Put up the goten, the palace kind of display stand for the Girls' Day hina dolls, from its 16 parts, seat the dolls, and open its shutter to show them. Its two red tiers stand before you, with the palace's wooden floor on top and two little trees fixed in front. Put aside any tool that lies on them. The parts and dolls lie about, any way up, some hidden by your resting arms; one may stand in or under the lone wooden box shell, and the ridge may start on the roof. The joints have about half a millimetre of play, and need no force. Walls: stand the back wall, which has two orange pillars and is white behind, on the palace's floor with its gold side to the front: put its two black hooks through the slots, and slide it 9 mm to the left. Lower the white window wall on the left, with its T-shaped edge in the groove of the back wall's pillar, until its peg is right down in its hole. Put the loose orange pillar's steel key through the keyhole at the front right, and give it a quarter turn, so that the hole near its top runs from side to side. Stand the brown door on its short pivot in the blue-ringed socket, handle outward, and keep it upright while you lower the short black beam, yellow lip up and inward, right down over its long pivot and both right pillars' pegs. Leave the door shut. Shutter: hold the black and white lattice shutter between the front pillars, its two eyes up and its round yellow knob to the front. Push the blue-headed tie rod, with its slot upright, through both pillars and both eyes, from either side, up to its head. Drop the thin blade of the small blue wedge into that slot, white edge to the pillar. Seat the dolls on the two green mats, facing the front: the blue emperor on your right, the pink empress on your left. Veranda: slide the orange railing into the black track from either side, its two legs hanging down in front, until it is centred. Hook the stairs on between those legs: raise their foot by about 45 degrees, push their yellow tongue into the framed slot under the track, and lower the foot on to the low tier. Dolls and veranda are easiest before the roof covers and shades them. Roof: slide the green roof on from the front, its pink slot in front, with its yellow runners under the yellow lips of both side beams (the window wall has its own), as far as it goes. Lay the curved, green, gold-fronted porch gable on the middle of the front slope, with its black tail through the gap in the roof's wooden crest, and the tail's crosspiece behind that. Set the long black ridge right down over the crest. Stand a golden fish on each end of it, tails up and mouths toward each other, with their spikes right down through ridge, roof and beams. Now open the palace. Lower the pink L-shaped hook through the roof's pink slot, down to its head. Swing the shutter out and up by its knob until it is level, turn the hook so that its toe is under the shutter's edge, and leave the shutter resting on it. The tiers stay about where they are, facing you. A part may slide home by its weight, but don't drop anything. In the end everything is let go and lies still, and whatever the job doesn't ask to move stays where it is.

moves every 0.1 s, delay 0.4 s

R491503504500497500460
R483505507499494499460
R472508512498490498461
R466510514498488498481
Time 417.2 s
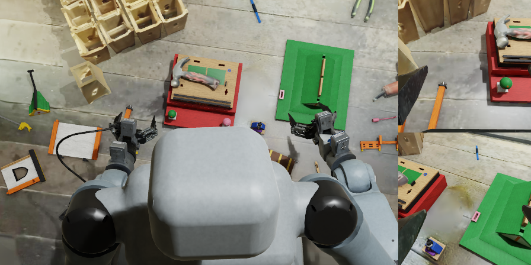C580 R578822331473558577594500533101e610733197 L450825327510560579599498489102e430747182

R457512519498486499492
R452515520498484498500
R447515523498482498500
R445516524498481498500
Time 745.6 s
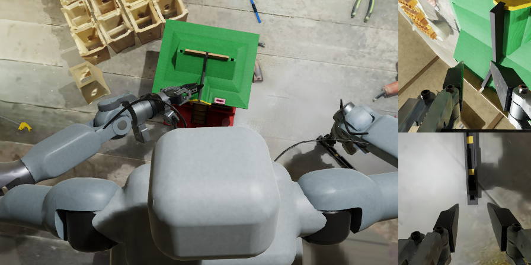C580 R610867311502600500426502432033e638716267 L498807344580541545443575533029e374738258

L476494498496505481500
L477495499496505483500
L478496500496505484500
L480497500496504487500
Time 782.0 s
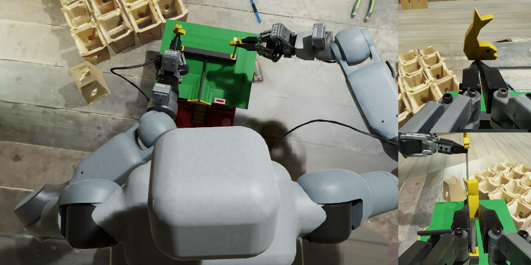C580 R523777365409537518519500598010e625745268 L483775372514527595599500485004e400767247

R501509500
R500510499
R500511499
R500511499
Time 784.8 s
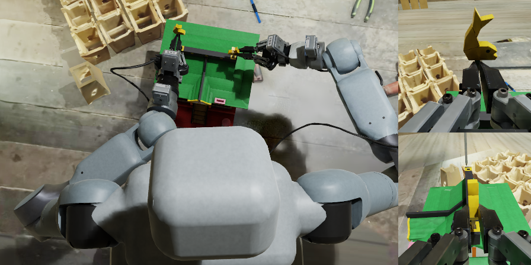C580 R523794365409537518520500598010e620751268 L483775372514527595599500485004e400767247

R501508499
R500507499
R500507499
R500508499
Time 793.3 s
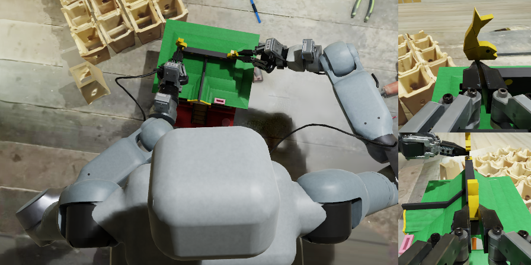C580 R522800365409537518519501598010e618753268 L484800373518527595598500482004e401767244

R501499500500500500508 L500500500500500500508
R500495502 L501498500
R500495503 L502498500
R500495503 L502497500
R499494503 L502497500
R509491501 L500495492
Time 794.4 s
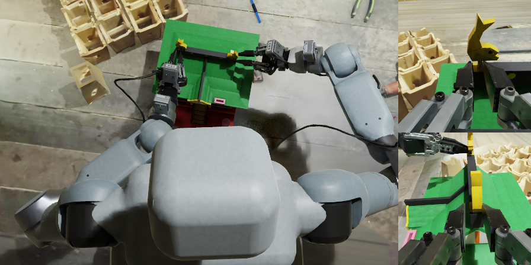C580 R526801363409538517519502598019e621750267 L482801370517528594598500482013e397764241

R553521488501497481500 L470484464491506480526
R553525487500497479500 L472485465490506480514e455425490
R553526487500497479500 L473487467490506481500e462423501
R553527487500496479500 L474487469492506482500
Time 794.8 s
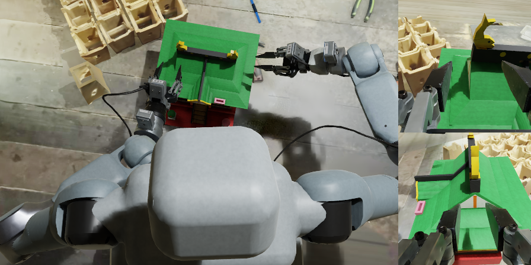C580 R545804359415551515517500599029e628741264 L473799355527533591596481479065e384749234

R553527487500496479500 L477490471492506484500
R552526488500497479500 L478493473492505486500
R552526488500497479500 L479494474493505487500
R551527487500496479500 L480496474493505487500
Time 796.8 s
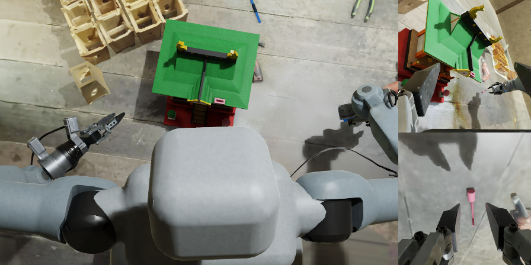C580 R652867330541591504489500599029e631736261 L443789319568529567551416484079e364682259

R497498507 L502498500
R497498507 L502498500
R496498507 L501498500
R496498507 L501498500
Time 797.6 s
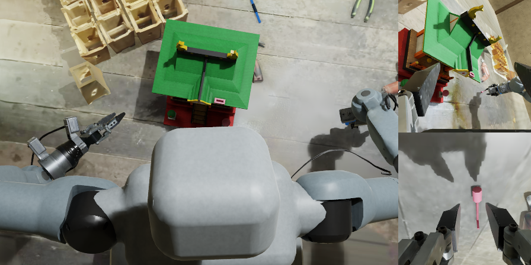C580 R656871329544590504489501599029e629740262 L443789319568528567551415484079e364682259

R498499503
hold
hold
hold
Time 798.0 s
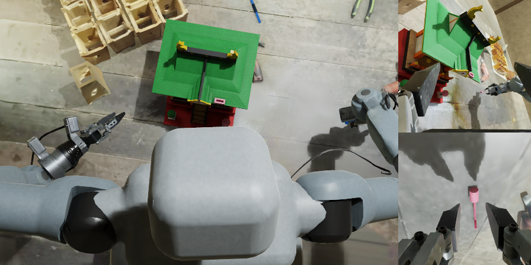C580 R656871330543590505489500599029e629740262 L443788319568528567551415484079e363682258

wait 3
R502502500
R503505500
R504507500500499500500
R503507500
R504506499500499499500
R503507499
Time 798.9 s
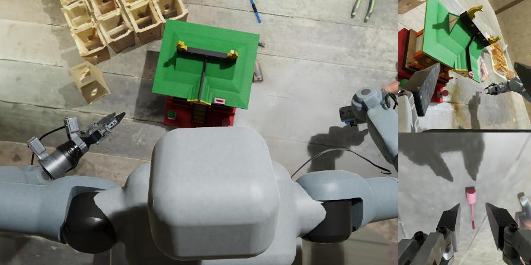C580 R656871331543590505489499599029e629740262 L443788319568528567551415484079e363682258

R503508498501499500500
R503507499
R504507496
R503508498
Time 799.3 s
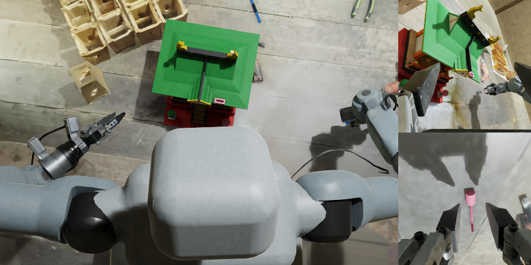C580 R657873331543590507487499599029e628742263 L443788319568528567551415484079e363682258

R504507499
R504507499
R504507499
R504508499
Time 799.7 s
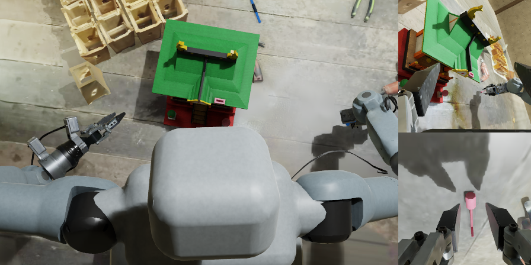C580 R658876331543590508487498599029e627743263 L443788319568528567551415484079e363682258

R504508499
R504507499
R504507499
R503505499499499499471
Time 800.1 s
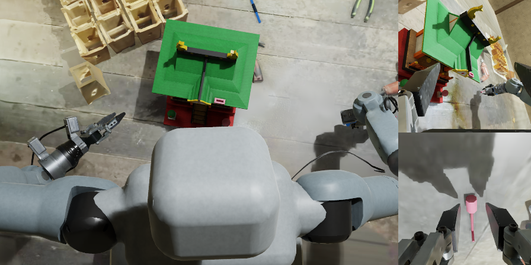C580 R659878332543590508487498599029e625745264 L443788319568528567551415484079e363682258

R502502498499499499471
R500501499500500500481
R500501499500500500489
R500501499500500500489
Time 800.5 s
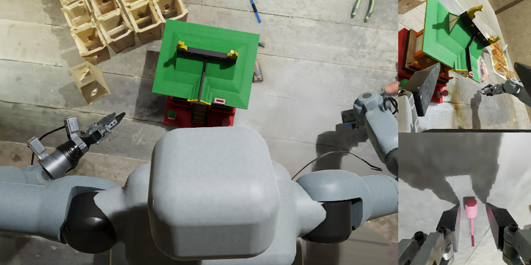C580 R661881332543590508486498599016e624746265 L443788319568528567551415484079e363682258

R500501498499500500489
R500501498
R500501498
R499501498
R499501498
hold
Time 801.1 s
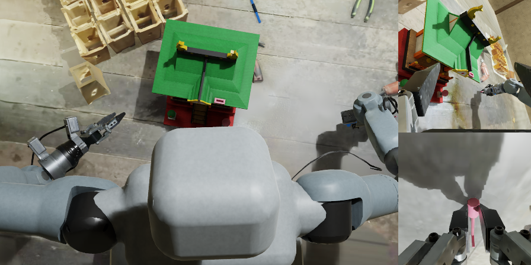C580 R661881332543590508486498599012e625746265 L443788319568528567551415484079e363682258

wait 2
R496491499500500501490
R493482499500500502490
R489471501501501503490
R483465502501501505490
R467464504501501509490
R456464504501501513490
R447464505501501515490
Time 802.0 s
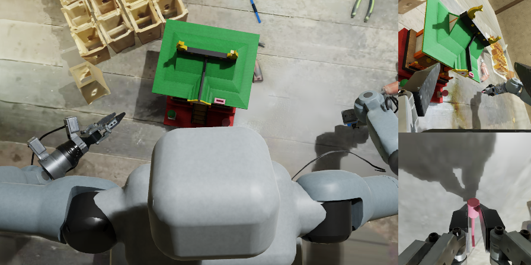C580 R658875331541591507487498599012e628741263 L443788319568528567551415484079e363682258

R447463504501501515490
R444463505501501515490
R445464503500501515490
R445464504501501515490
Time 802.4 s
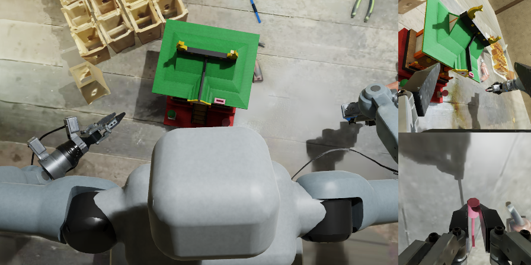C580 R642861331526596506491496600012e634731259 L443788319568528567551415484079e363682258

R446464504501502515490
R446465503501502515490
R446466503501502515490
R445467503501501516490e502493494
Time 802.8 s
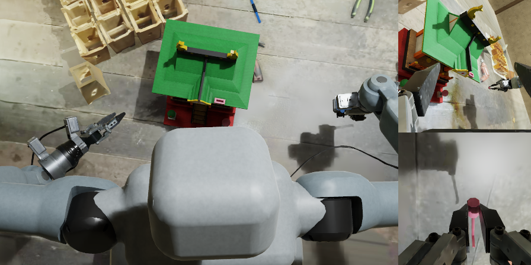C580 R617845333501600506496494600012e638720256 L443788319568528567551415484079e363682258

R445467504501501516490e501496494
R445468503501502516490
R444469503501502516490
R444470503501502516490
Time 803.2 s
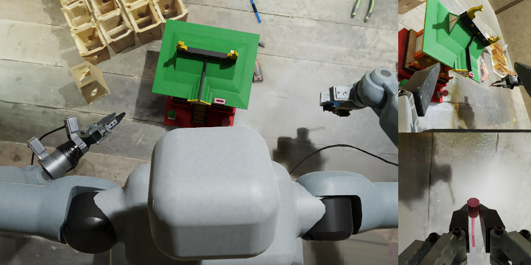C580 R597833333481598507500493600012e639716255 L443788319568528567551415484079e363682258

R443471503501502516490
R442472503501502516490
R441473503501503517490
R441474503501503517490
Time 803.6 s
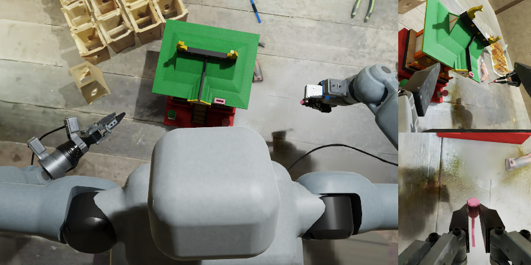C580 R574821334459591509506493600012e639716254 L443788319568528567551415484079e363682258

R441475502500502517490e489532495
R441475503500502517490e486537495
R442475504501503517490
R448479503501503515490
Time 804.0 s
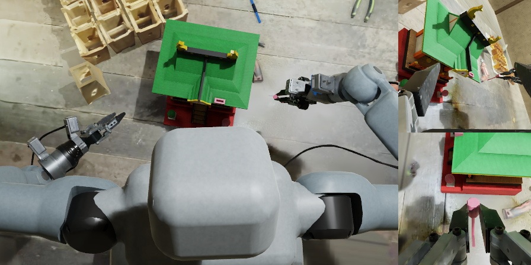C580 R549810335439578511511494599012e637723253 L443788319568528567551415484079e363682258

R453481502500502514490
R463496502500502511490
R471510503501502508490
R481516501500501505490
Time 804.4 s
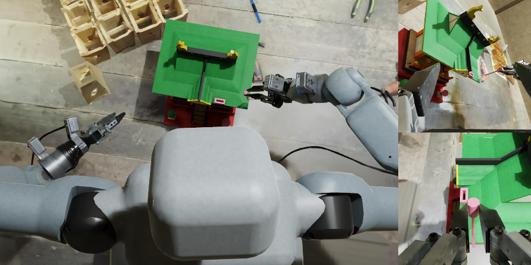C580 R526801336422562514515497599012e632736252 L443788319568528567551415484079e363682258

R486513501500501504490
R494507503
R499503502
R502501502
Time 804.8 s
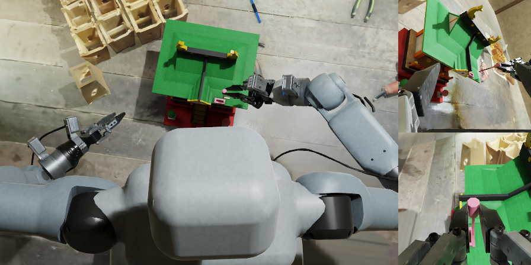C580 R513802336415551515517499599012e626745251 L443788319568528567551415484079e363682258

R501500502
R501500502
R501500502
hold
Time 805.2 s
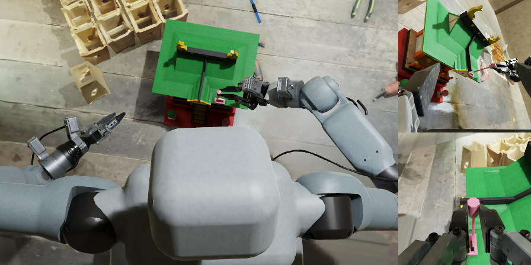C580 R511803337415550516518499598012e624748251 L443788319568528567551415484079e363682258

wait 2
R500503500499501499490
R499505499
R498506498499501499490
R498506497499501499490
R498504497
R498502497
R499501498
hold
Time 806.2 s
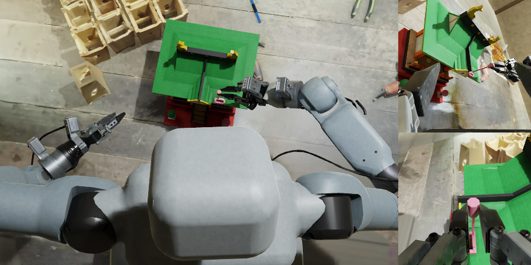C580 R511805337416551517520500598012e623748251 L443788319568528567551415484079e363682258

hold
hold
R499501498
R499502497
R499501498
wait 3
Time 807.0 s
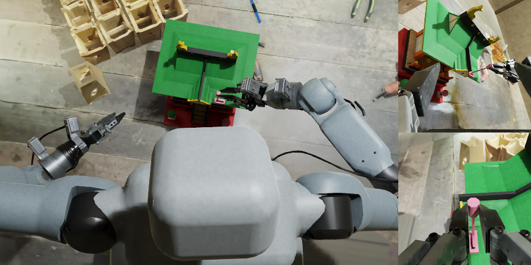C580 R511806337416552517520500598012e623749251 L443788319568528567551415484079e363682258

hold
R499499500
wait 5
R500500500
R500502500
R500503500
R500503501
R501503501
R501505501
R501507500
R501509500
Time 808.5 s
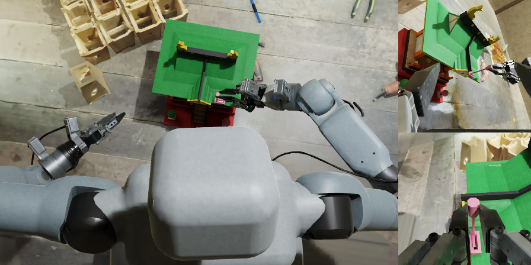C580 R510807336416551517519500598012e623749251 L443788319568528567551415484079e363682258

R500508500
R501508500
R501508500
R501506500
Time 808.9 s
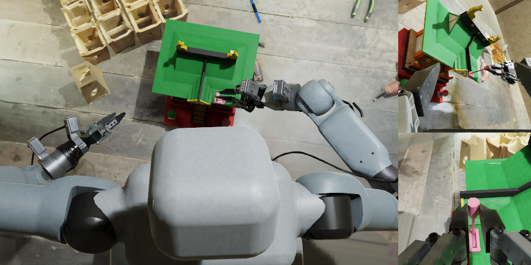C580 R510809336416551517520500598012e622750251 L443788319568528567551415484079e363682258

R500505500
R500504500
R500503500
hold
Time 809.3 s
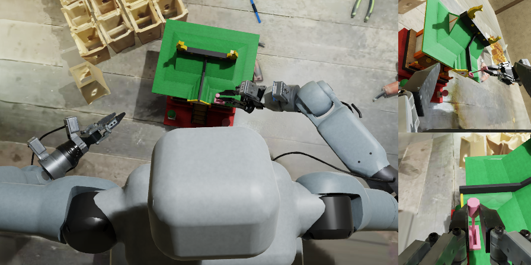C580 R510812336416551517520500598012e622751251 L443788319568528567551415484079e363682258

hold
hold
hold
R501503500
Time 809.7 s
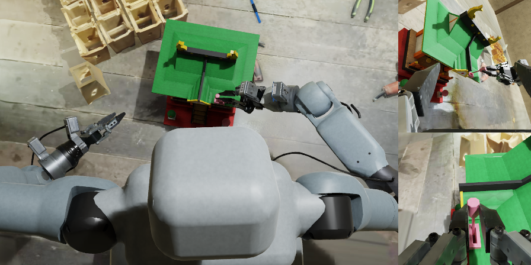C580 R510813336416551517520500598012e621751251 L443788319568528567551415484079e363682258

R502506500
R502508500
R502508500
R502508500
R503507500
R503507499
R502506499
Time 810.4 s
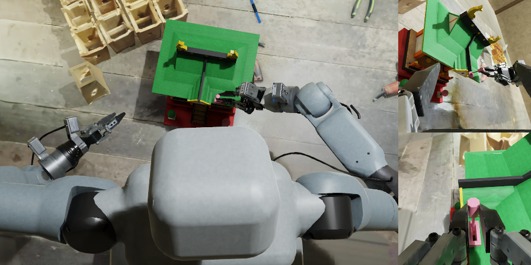C580 R511815336416551517520500598012e621752251 L443788319568528567551415484079e363682258

R502507499
R502507499
R503508499
R503508499
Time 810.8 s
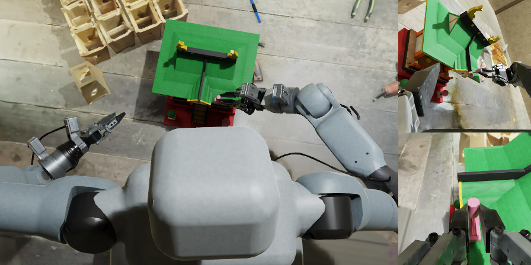C580 R511817336416551517520500598012e620752250 L443788319568528567551415484079e363682258

R502507499
R501506499
R501505499
R501505500
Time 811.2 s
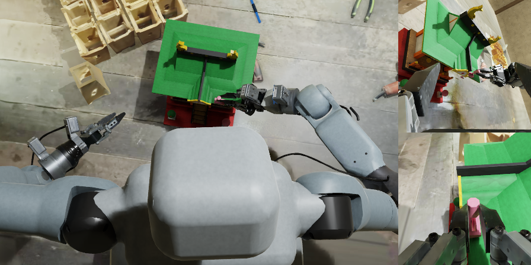C580 R512820336416551517520500598012e620753250 L443788319568528567551415484079e363682258

R501505500
R500503500
hold
hold
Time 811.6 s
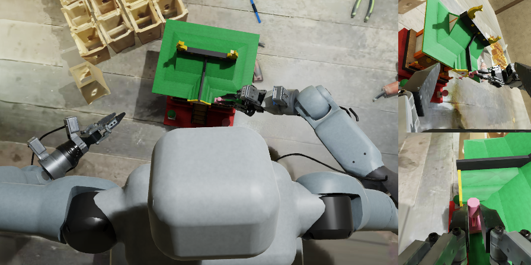C580 R512822336416551517520500598012e619753250 L443788319568528567551415484079e363682258

hold
hold
R501500500500500499514
R501500500500500499510
R501500500500500500508
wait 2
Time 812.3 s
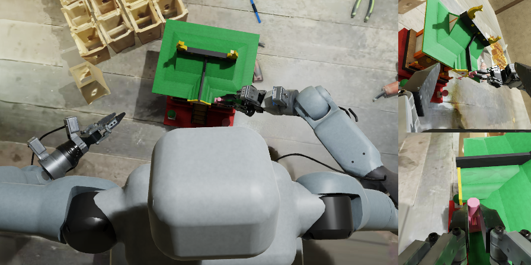C580 R512823336416551517520500598013e619754250 L443788319568528567551415484079e363682258

hold
hold
R509495496 L506501503502502503460
R518491492 L513503506505504505460
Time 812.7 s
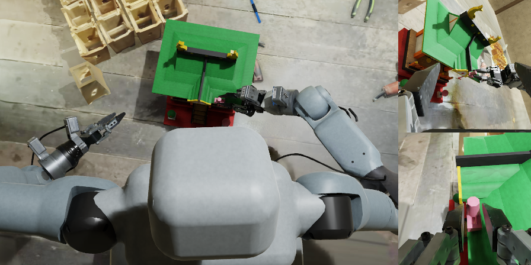C580 R512823336416552517520500598021e620753250 L443788319568528567551415484079e363683258

R524489488 L515505508509506507460
R526488484 L513510508511506509476
R521496476 L507518508514508513487
R514503470 L505523506515510515495
R504503466497501502500 L501526507517510516500
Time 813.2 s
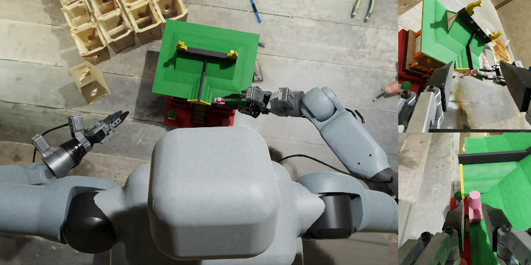C580 R518820333416551517520500598021e623748248 L448790320571529565555420475039e363686255

R500498468496502504500 L502526508518510516500
R489489481494504507500 L502527508518510516500
R481482493492506509500 L502527508518510517500
R472471509491507512500 L502527509518510517500
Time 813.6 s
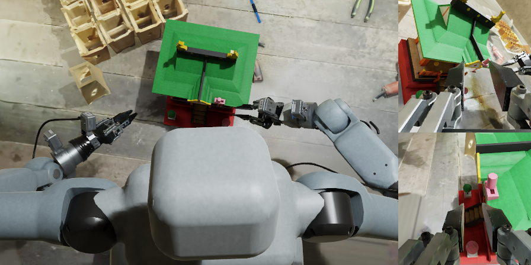C580 R524819321415550517521502598021e628740241 L452800321575530560564444448027e363700245

R467466518490508514500 L503526508517511517500
R461458526489510515500 L504526508518511517500
R459455526488510515500 L504525507518511517500
R458452526487511516500 L505524507518511517500
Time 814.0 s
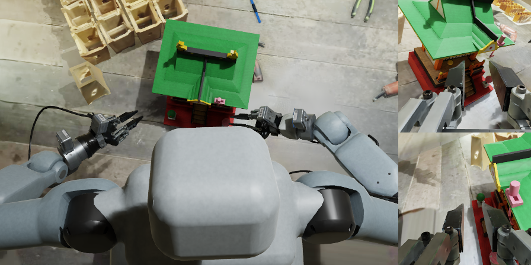C580 R518813319411542518527516595021e627740238 L454810323577532556564472428027e365712238

R458451526486512515500e470532494 L506523507518512517500e512527491
R458450523486512514500 L507523507518512517500e512527491
R459447522486512514500 L505521510519511518500
R460448520486512512500 L505519510519512518500
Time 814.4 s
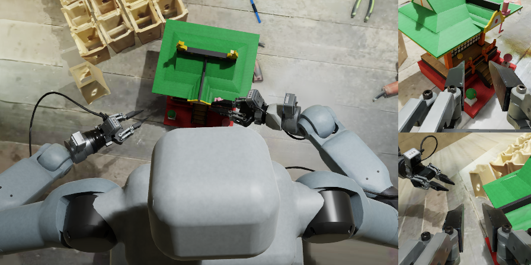C580 R502796329407526526535540585021e619751237 L457820325577538551552509415027e368723235

R460447519487512511500 L507518509519512517500
R461449515488511509500e465525508 L508518509519512517500
R463453512489509508500e469521515 L510517507518512518500
R466461507491506504500 L509515509519512518500
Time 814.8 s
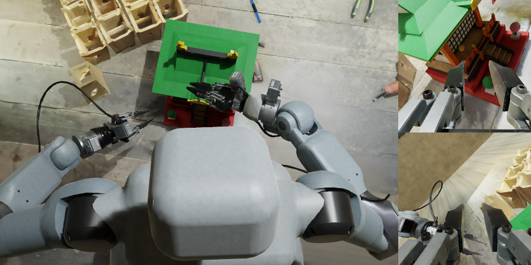C580 R484775340410516540540566563021e604764236 L461830327576545548525547416027e373734233

R469465506492504502500 L512512509519513517500
R473471504493503499500e475514529 L512512508518513517500
R476477502495501497500e486509537 L512510509519513517500
R479484499497499495500 L513508509519513517500
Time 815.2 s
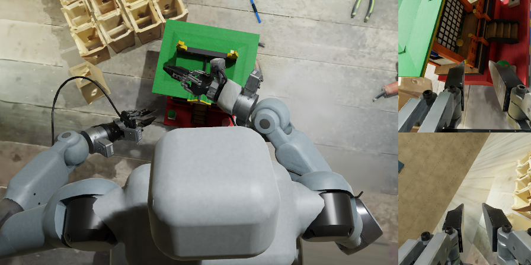C580 R472761345414515549541578547021e592773240 L464836330572551547498570428027e376739233

R481488498497499494500 L514508509519513517500
R485493497497498493500e495500538 L514506510519513517500
R487496496498497493500e507496544 L514506509518513517500
R495511495500495486500 L514504510518513518500
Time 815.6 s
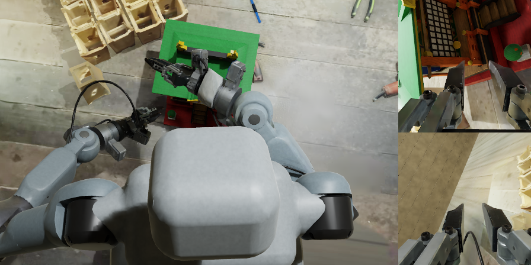C580 R462754346416524549546580539021e582778251 L468841333567556549466581453027e379744235

R498522490501492482500 L514504510519513518500
R511536488502491478500e525483540 L515503510519513517500
R521546486502490476500e543472545 L514504509518513517500
R534551488503491475500 L513502509518512517500
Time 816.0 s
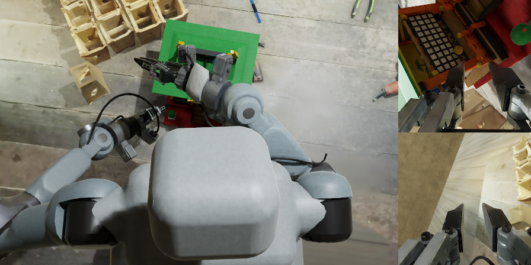C580 R458754344418537544554575537021e581777265 L473844337561559552438577485027e381748238

R539550487504492477500 L513502510517512516500
R544548487504494479500e546465517 L513502508516511515500
R547545488504495480500e543464513 L511502510515510514500
R551540490504497481500 L513509512510508511500
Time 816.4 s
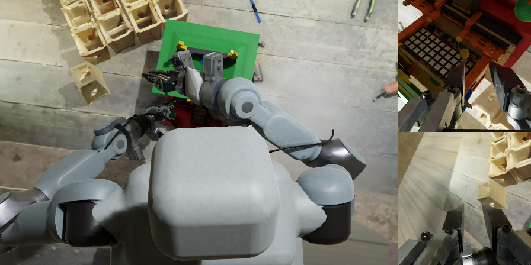C580 R468774338431564535571551548021e594767279 L478846342556559559419555522027e384752242

R553537490504498482500 L515514518507505507500
R554533489504499484500e535468494 L513515517504503505500
R556530489504499485500e534465492 L509514513503502504500
R549524491503499487500 L503508507
